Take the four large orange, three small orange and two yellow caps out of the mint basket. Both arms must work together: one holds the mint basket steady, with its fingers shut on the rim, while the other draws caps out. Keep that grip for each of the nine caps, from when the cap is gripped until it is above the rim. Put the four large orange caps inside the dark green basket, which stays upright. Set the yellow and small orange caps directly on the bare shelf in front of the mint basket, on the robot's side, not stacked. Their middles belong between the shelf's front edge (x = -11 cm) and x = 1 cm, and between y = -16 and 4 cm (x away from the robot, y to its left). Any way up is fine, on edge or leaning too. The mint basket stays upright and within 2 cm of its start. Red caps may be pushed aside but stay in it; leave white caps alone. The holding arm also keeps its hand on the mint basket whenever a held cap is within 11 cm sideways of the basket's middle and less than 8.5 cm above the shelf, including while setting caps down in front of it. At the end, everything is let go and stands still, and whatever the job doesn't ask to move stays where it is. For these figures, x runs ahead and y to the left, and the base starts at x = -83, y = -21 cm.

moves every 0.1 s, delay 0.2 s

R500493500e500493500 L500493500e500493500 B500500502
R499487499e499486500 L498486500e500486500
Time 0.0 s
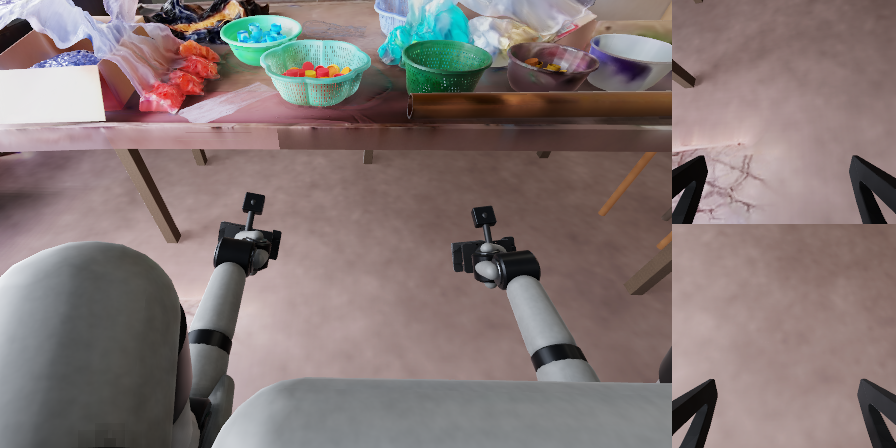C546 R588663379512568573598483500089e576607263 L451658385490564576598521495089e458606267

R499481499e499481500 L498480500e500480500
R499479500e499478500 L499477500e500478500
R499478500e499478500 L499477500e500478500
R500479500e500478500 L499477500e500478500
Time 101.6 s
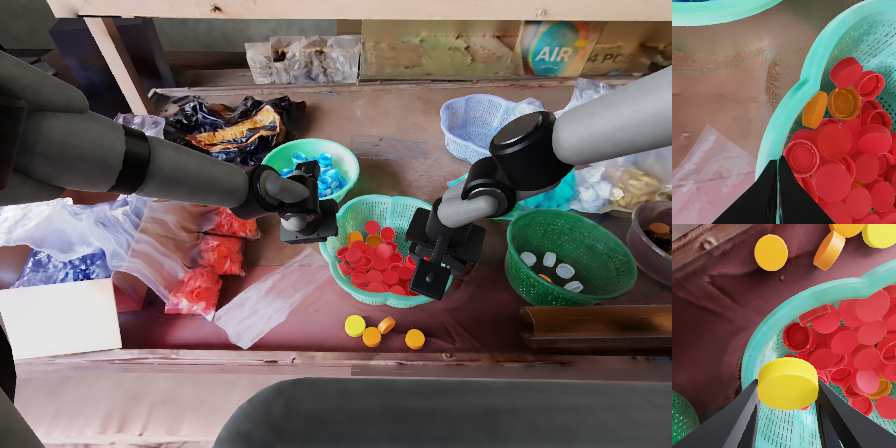C546 R541613331500600504410498544034e587500285 L496622362532583546595470488001e440525295

R514498479498512501500
R514501484502512504500e523503481
R515505480505515507500e529507475
R512514481507512511500
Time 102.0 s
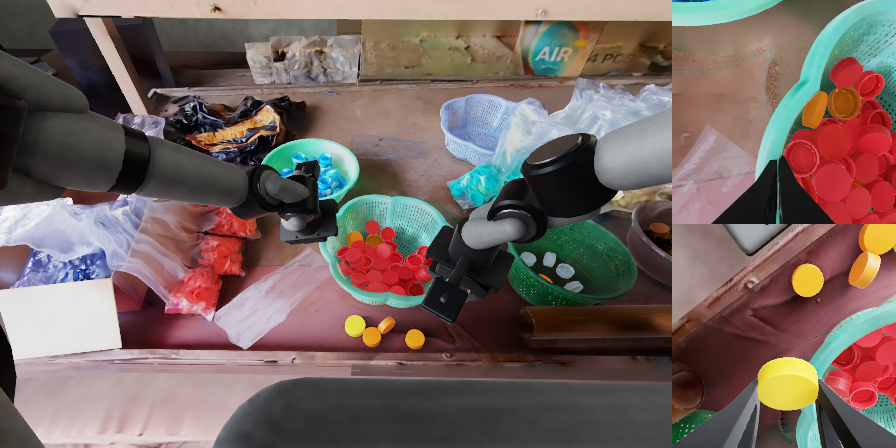C546 R547613321500600502420499559034e592499278 L496622362532583546595470488001e440525295

R509519491511508512500
R502519502514504513500
R497520503514502513500e521526497
R498521505514501513500e521531499
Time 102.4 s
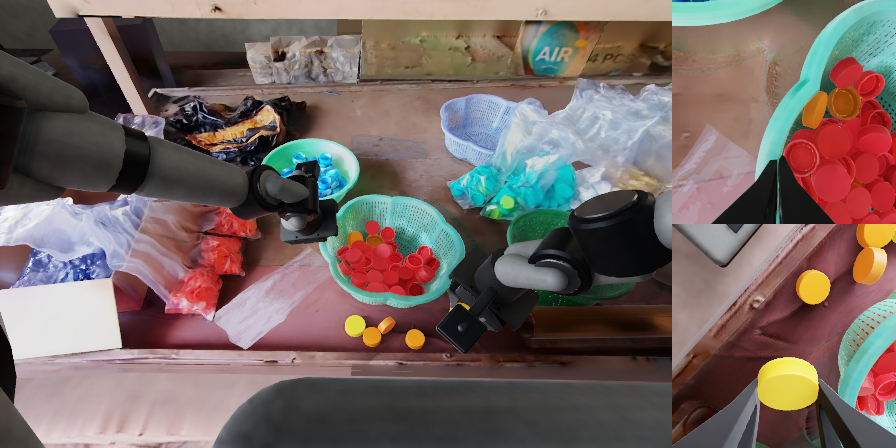C546 R550619316485598514431480569034e601503271 L496622362532583546595470488001e440525295

R498522503513501514500
R498521505511501510500
R501520507508501506500
R498515507506500504500e508523504
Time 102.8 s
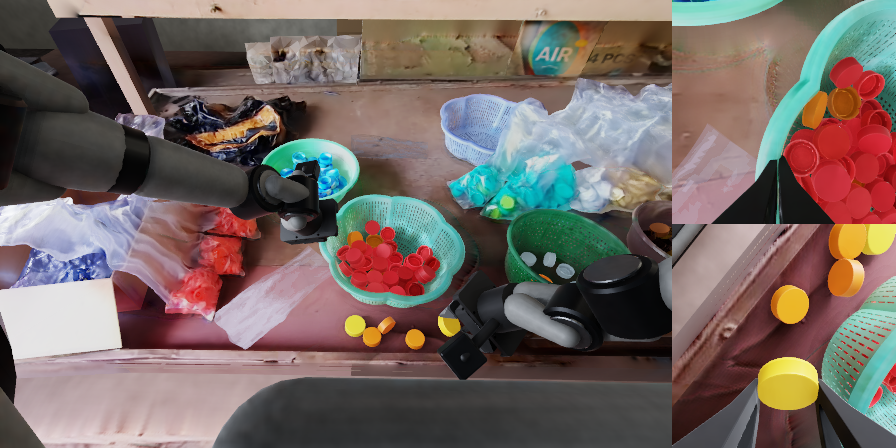C546 R547627316467589531438455564034e607514271 L496622362532583546595470488001e440525295

R497512506505499503500e508521501
R501508505504500502500
R502508501
R502506506
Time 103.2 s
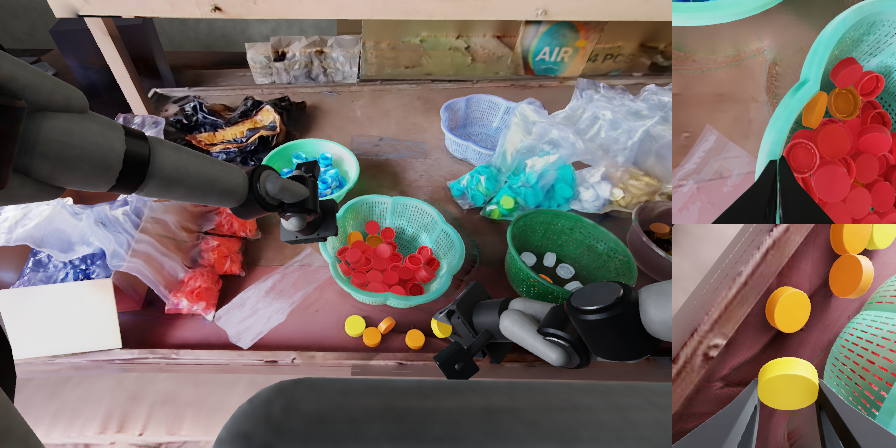C546 R546632318461584537441446560034e609522274 L496622362532583546595470488001e440525295

R500506507
R497504508
R498505508e503510501
R500503507e504508498
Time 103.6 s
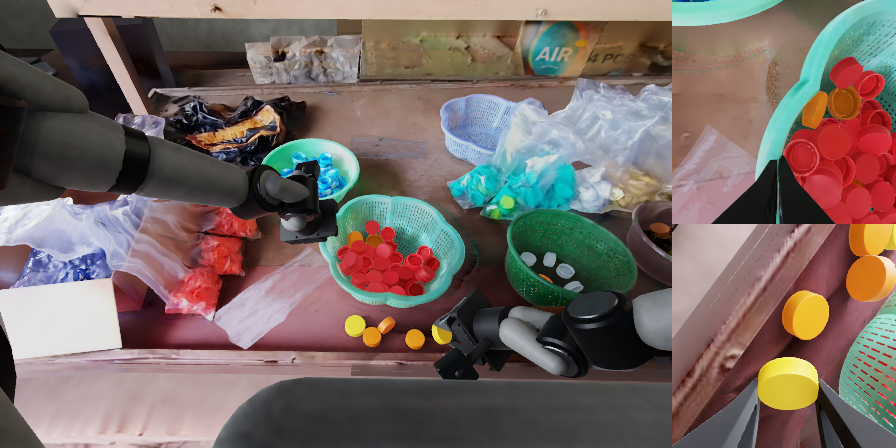C546 R546636317461584537442446561034e610525275 L496622362532583546595470488001e440525295

R503502504501500499514
R505501501501501499514
R502499502501500499510
R502499503
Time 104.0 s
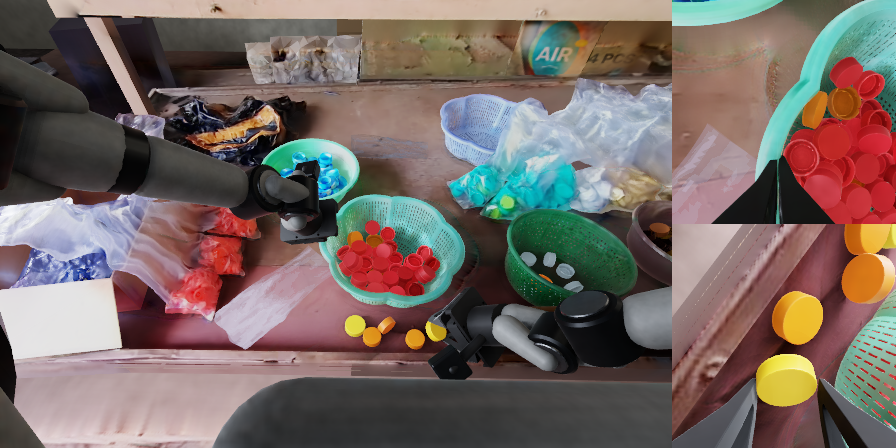C546 R545637319461584538442445560042e610528275 L496622362532583546595470488001e440525295

R502499503
R501499503
R500498502
hold
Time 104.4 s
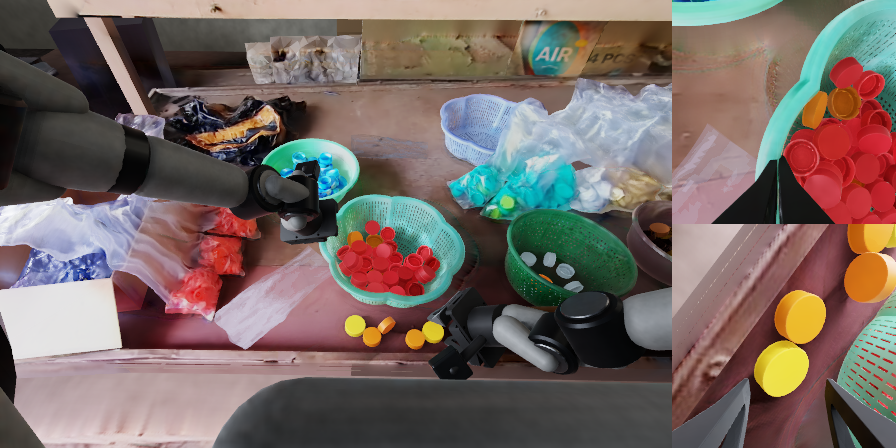C546 R545637319461584538441445560048e610527275 L496622362532583546595470488001e440525295

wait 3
R505481495497500497500
R509464489494500494500
R507460493491500491500
R506470496488501489500
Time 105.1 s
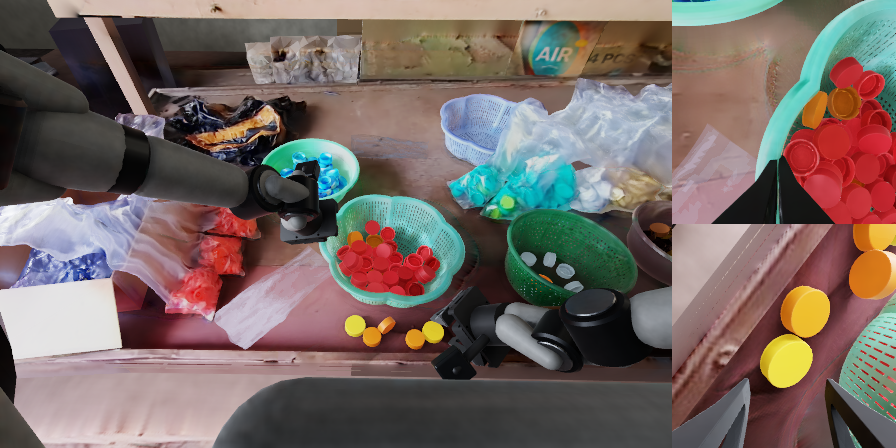C546 R547633318465586536439450561048e610524273 L496622362532583546595470488001e440525295

R503475496487500488500
R499474496486500488500
R498475501486503490500e497489500
R495476502486505492500e496493505
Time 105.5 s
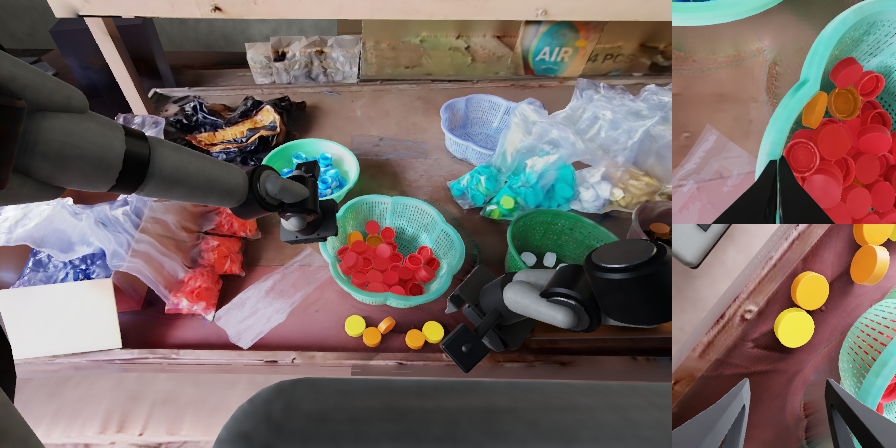C546 R551623316481596520433472569048e610513267 L496622362532583546595470488001e440525295

R493482505486510496500
R492488507486513498500
R490491515490516502500
R490495515492517504500
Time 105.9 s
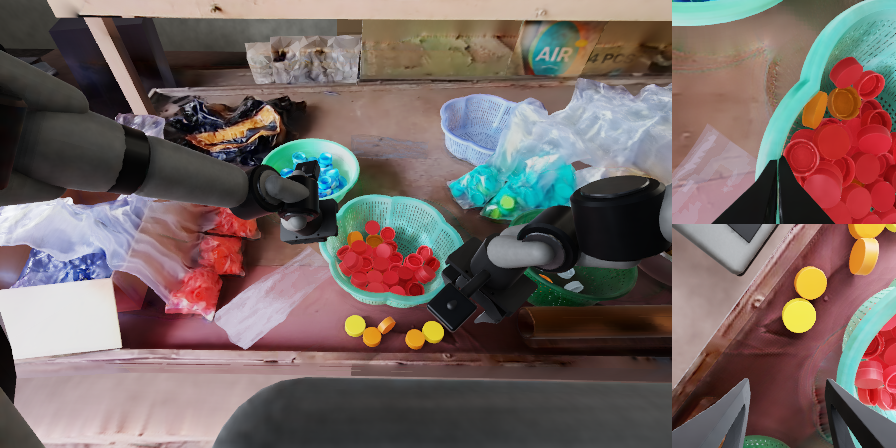C546 R549614318492600502439493579048e608511269 L496622362532583546595470488001e440525295

R489499514493517506500
R489500515494518507500
R489501516495518507500
R488502516495518507500
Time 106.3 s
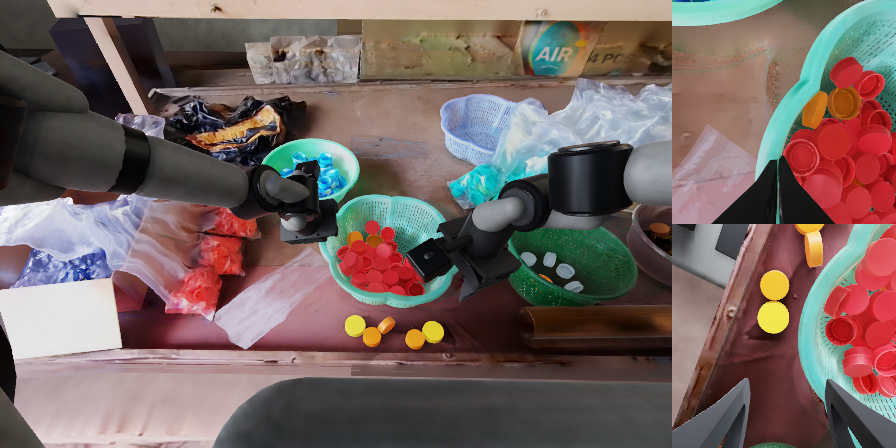C546 R546612325486599495459499591048e607513275 L496622362532583546595470488001e440525295

R487501517495518507500
R488500517495518507500
R488500518495518507500
R488501518495518507500
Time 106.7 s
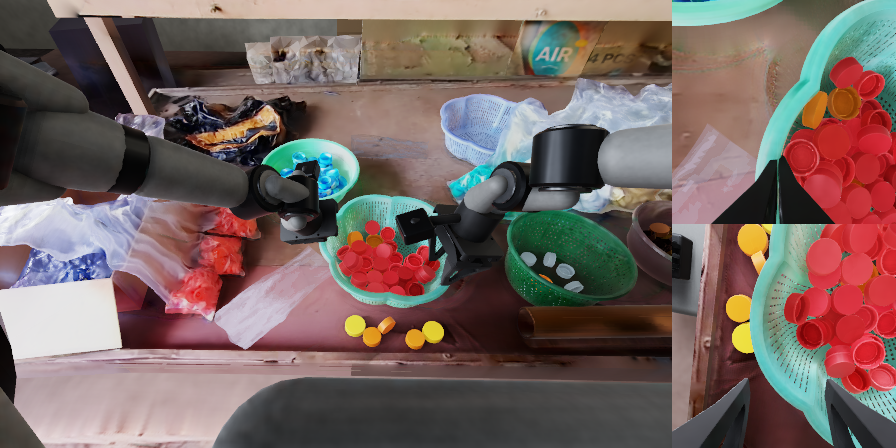C546 R542612332476597494484502599048e606518280 L496622362532583546595470488001e440525295

R487501517496518507500
R488501516496517507500
R488501517495517507500
R488501518495518507500
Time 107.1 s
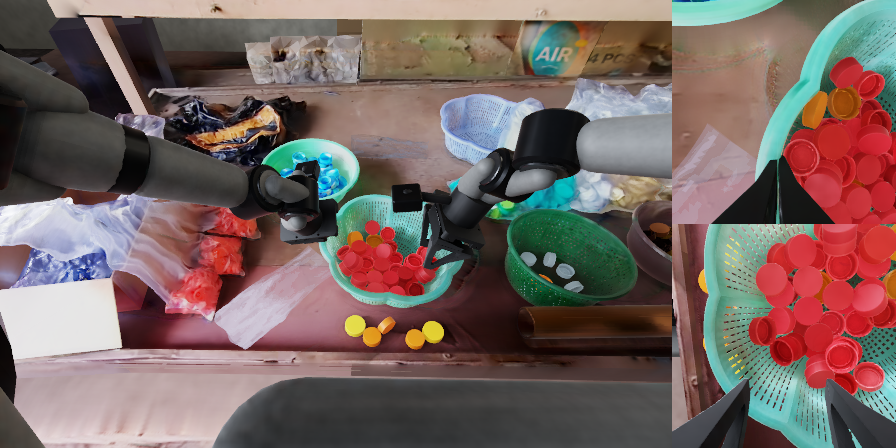C546 R538612340466594496509507599048e605523284 L496622362532583546595470488001e440525295

R487500517495518507500e498521509
R487501517495518507500e498521509
R488502516495518507500
R489503516495518507500
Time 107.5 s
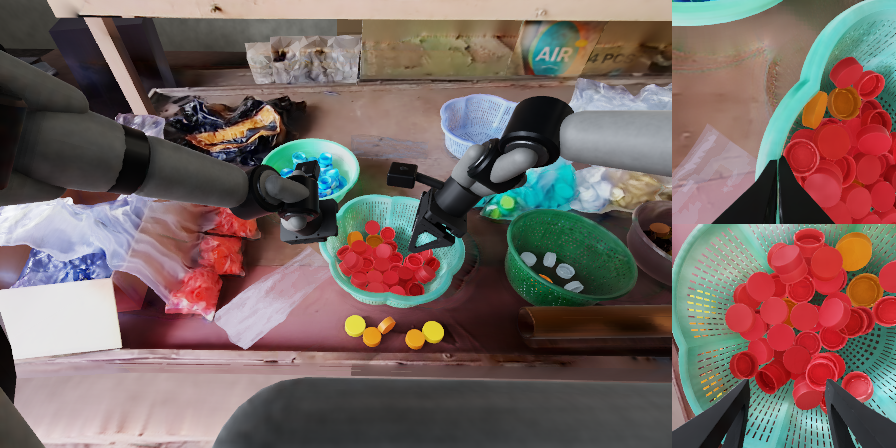C546 R534611348457590501532514594048e604530288 L496622362532583546595470488001e440525295

R488501517495518507500
R488500518495518507500
R487503517495517507500
R486505518495518507500
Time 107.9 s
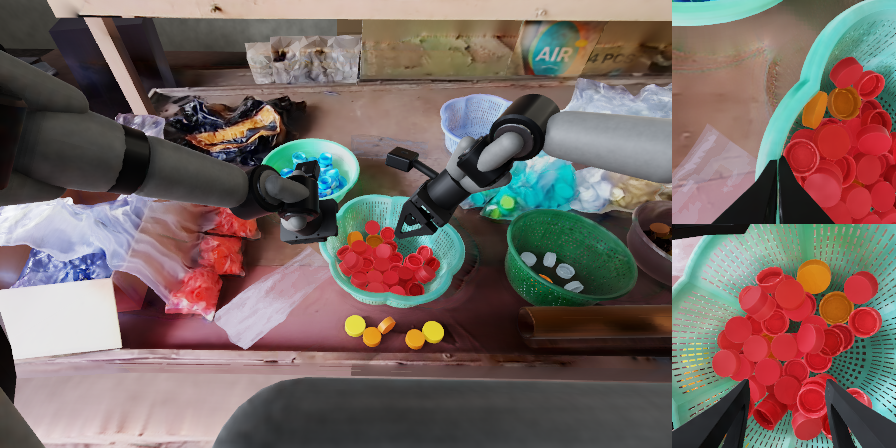C546 R530611356450586508553523582048e602537292 L496622362532583546595470488001e440525295

R483511518495518507500
R481515517495517507500
R485512510497510505500
R488512507499505503500
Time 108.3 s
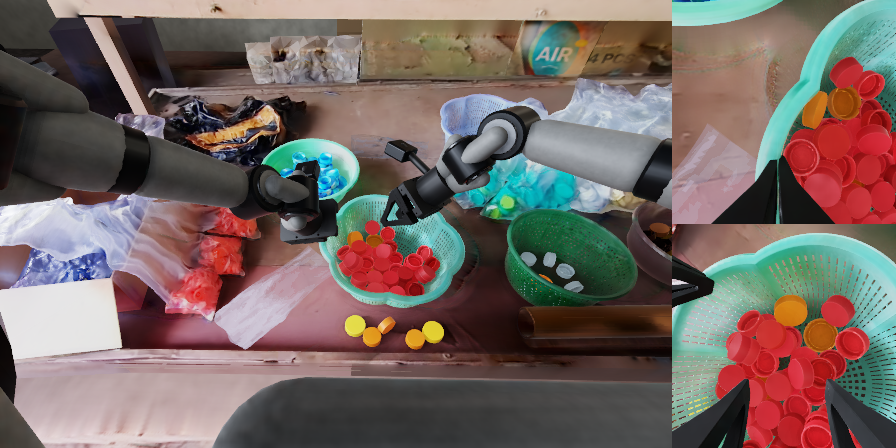C546 R525614363446583516569532565048e599545295 L496622362532583546595470488001e440525295

R490512506500503502500
R490512506500502502500
R492512504
R494509504500502501500e495511501
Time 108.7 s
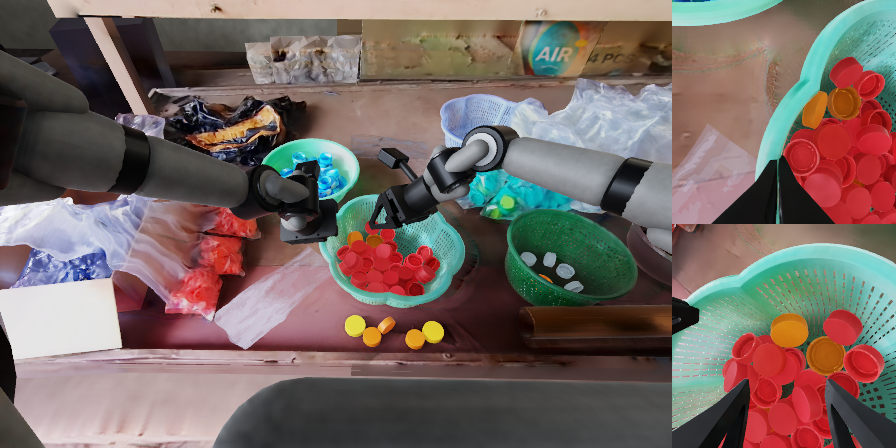C546 R521620366444581518572536559048e595551297 L496622362532583546595470488001e440525295

R494507504e496510501
R495506503
R496506502
R497506503
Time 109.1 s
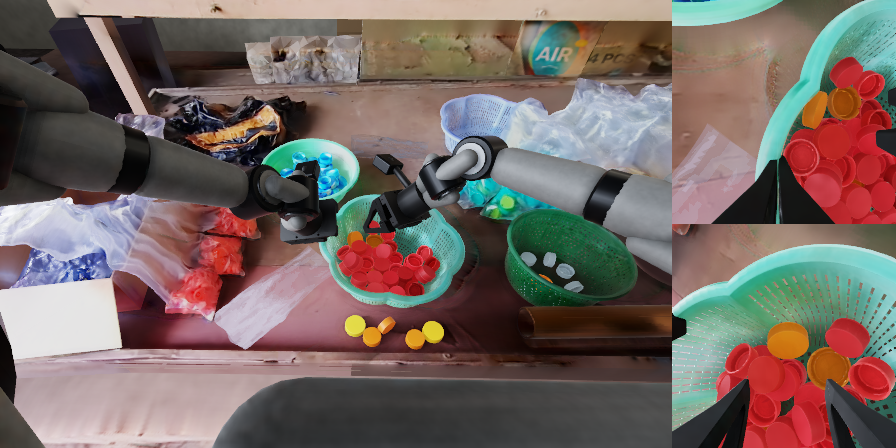C546 R519624367444581519572537558048e593554298 L496622362532583546595470488001e440525295

R496506503500502501500
R497503502
R498500502
R499498503
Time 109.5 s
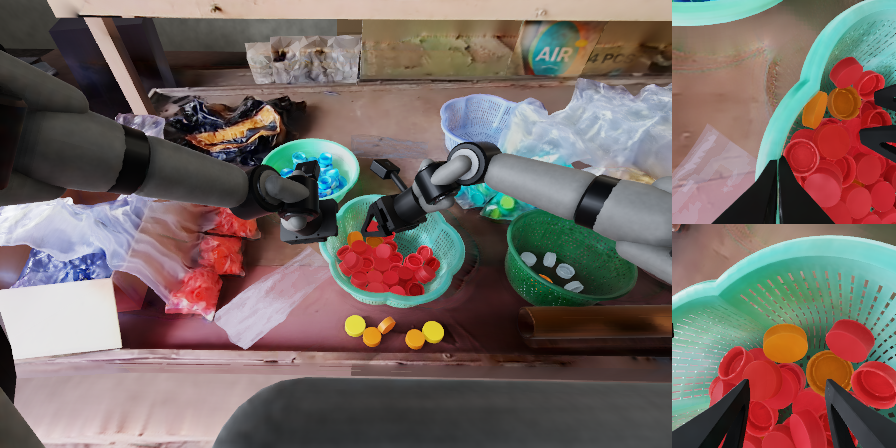C546 R518627367444581518573537557048e592556298 L496622362532583546595470488001e440525295

R499498503
R499498503
R499498503
R500498502
hold
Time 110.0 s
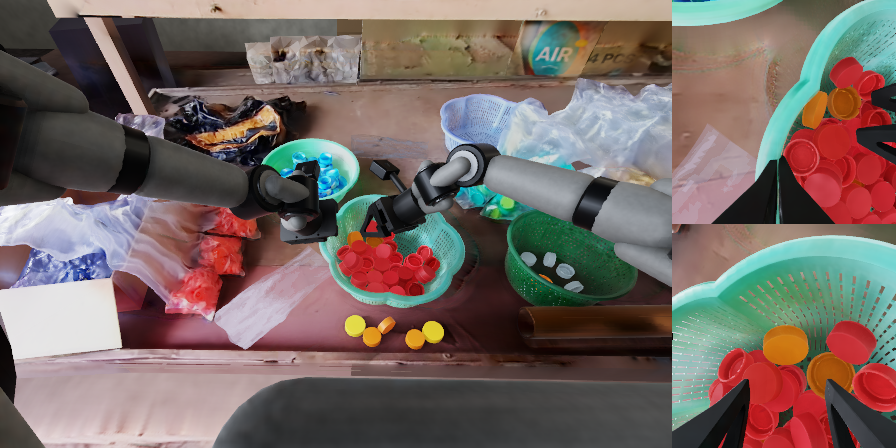C546 R518627368444581519573537557048e592556298 L496622362532583546595470488001e440525295

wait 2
R498501501500499500500
R496503501
R494503501500498500500
R493504501500497500500
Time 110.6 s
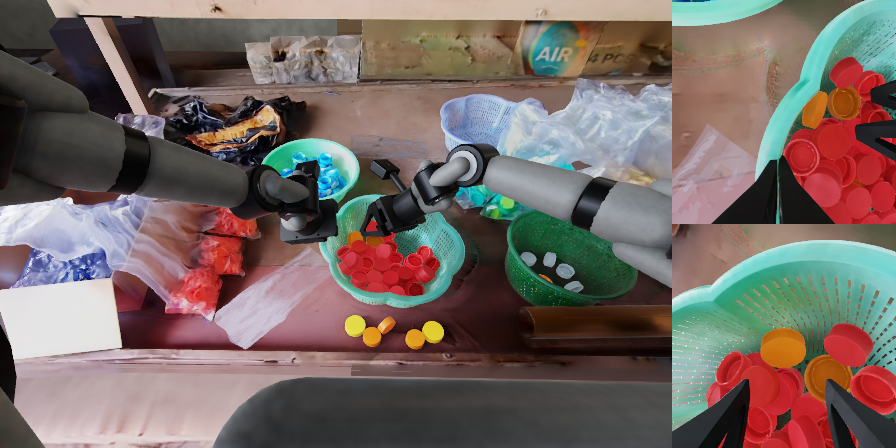C546 R518627368444581519573537557048e591557299 L496622362532583546595470488001e440525295

R494505502500497500500
R494504501
R494504501500497500500
R494504501500497500500
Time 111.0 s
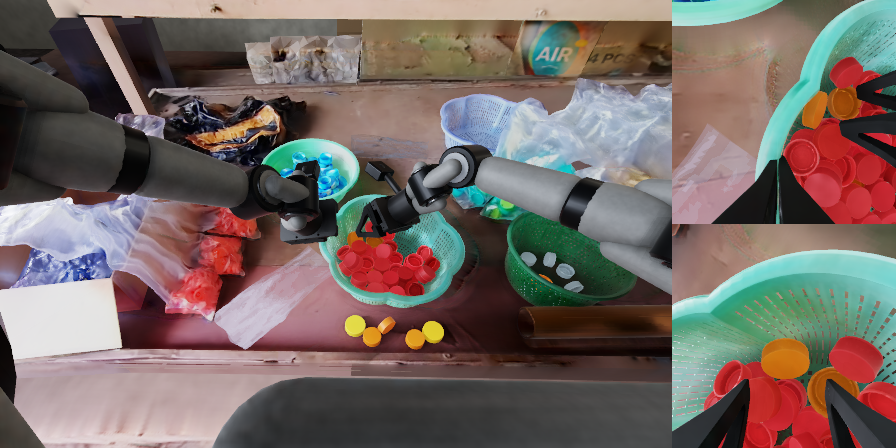C546 R515629369443580518572538558048e589558300 L496622362532583546595470488001e440525295

R496504501
R495504500
R494505500
R495506500
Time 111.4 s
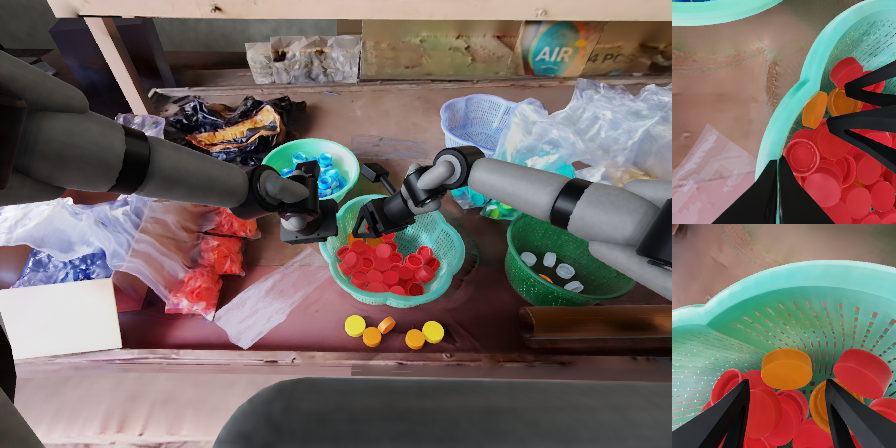C546 R513631370443580517571538559048e586558301 L496622362532583546595470488001e440525295

R495506500
R495505501
R495505500
R495505500
